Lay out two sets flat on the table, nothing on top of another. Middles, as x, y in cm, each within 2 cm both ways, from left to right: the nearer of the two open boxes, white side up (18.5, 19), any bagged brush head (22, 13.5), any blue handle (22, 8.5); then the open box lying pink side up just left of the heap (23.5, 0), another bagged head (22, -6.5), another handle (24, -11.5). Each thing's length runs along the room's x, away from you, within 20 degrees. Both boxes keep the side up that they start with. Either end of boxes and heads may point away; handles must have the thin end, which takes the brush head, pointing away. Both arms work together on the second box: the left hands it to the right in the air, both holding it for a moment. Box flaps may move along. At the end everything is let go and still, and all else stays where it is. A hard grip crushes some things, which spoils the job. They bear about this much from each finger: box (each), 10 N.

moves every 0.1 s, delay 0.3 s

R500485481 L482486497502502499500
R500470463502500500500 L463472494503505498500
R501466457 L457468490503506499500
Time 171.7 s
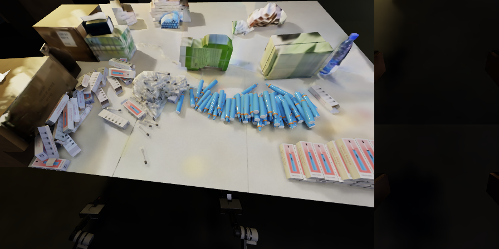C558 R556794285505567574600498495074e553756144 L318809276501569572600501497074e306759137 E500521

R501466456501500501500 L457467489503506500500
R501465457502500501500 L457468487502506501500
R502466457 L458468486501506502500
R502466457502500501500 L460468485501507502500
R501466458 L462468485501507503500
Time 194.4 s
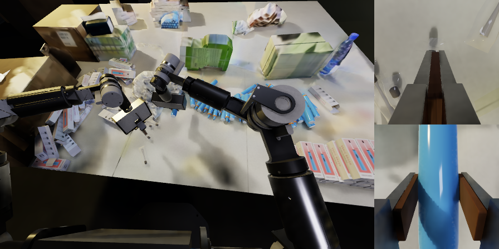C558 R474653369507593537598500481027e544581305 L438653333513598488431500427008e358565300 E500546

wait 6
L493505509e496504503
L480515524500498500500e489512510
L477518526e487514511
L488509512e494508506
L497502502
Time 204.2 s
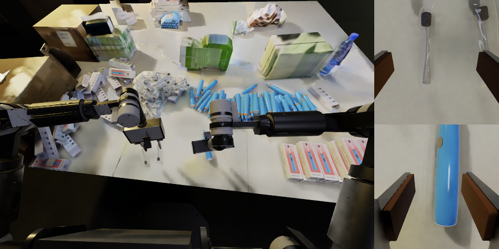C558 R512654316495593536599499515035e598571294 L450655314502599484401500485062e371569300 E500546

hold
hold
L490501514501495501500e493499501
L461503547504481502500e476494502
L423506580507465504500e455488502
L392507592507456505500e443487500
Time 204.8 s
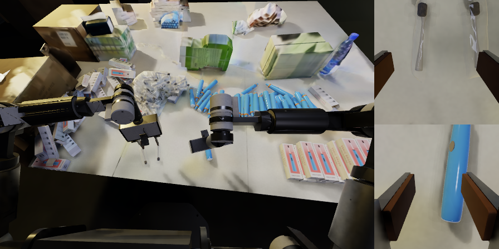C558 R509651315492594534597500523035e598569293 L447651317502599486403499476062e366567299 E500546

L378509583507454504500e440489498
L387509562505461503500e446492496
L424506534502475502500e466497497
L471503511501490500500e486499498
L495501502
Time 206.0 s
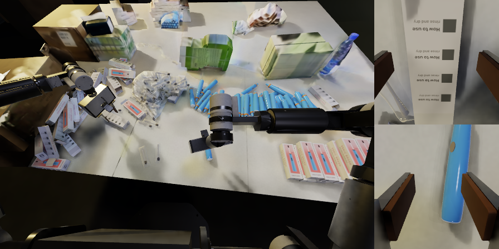C558 R508650316492594534597500523035e595570295 L386657363500600500454501411062e336561299 E500546

R427504503500494499500e430511520
R418507496500494500500e421515516
R414510486499494500500e417518510
R416513478498494500500e418521503
R423514472497494500500e425522497
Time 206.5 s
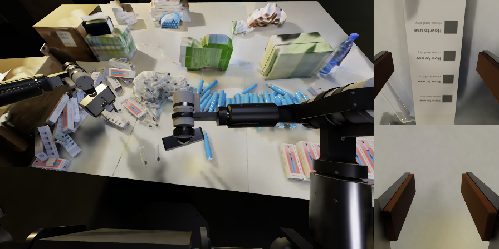C558 R485651319492594534596498528035e575572302 L386657363500600500454500411062e336561299 E500546

R436513471497495500500e437520493
R452511474498496500500e452516491
R472507483e471510493
R490502493e489504497
R498500499
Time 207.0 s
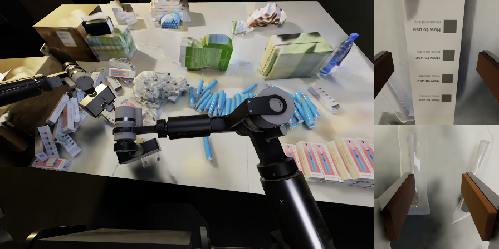C558 R441657308488595530592500539035e534583303 L386657363500600500454500411062e336561299 E500546

hold
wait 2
R509502506494506498500e503503502
R529504519482517494500e511508508
R541503526475524492500e517511511
R532501519479519495500e514509509
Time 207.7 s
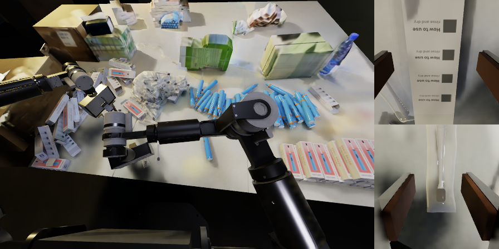C558 R437658306488595527592500538035e528585303 L386657363500600500454500411062e336561299 E500546

R513500508491508499500e507504504
R502500502
hold
hold
hold
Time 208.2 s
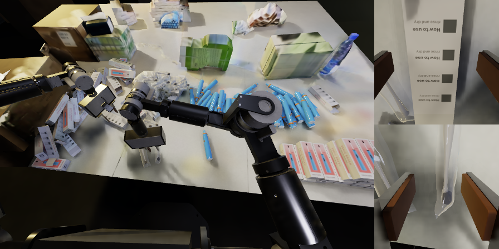C558 R451659313500600500599500512035e534589306 L386657363500600500454500411062e336561299 E500546

R500504500
R501508500
R501509500
R500505500
R501505500500501500500
R501507500
R501507500
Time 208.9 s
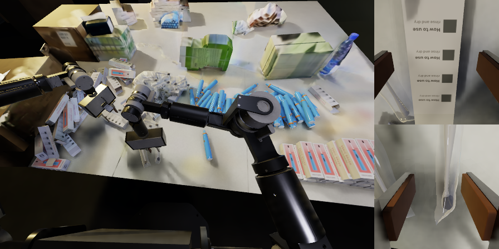C558 R451662313500600500599500512035e534590306 L386657363500600500454500411062e336561299 E500546

R501506500500501500500
R500504500
R500504500
R500504500e499508502
R501504500e499509502
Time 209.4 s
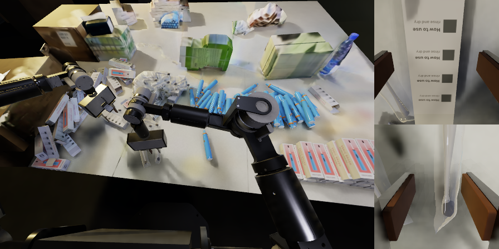C558 R451665313500600500599500511035e534592307 L386657363500600500454500411062e336561299 E500546

R500504500
R500503500
R500503500
R500503500
R500503500
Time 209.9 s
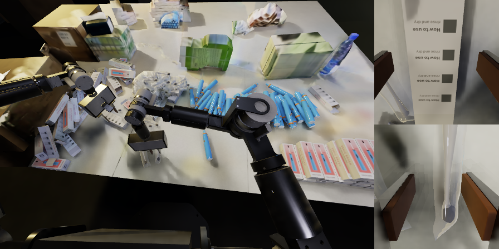C558 R451667314500600500599500511035e535594308 L386657363500600500454500411062e336561299 E500546

R500502500
R501502500
R501502500
R500502500
R500502500
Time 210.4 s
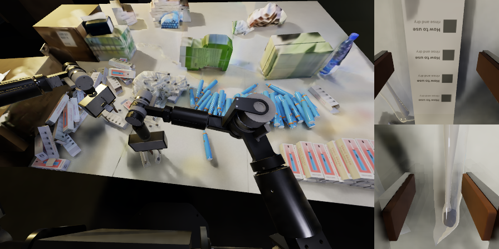C558 R451668314500600500599500511035e535595308 L386657363500600500454500411062e336561299 E500546

R500503500e499507502
R500503500e499508502
R500502499
R500502500
hold
